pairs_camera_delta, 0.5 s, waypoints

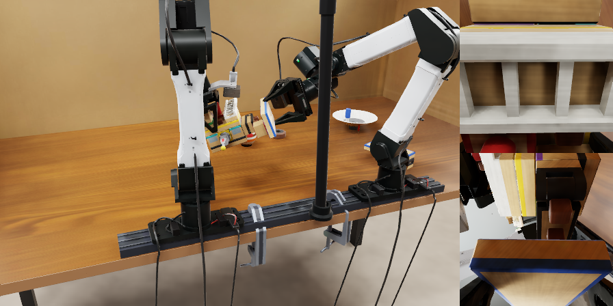R 108 -107 1030, -83 49 -28, 38 85 35, 63. L -41 -77 1054, 37 86 36, -4 40 -92, 63. Camera 517, -1 -92 -40

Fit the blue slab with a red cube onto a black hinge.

R: grip=-40 | L: position x=+14 y=-1 z=-5 rotation rx=+0.1 ry=+0.3 rz=+0.3 grip=-41
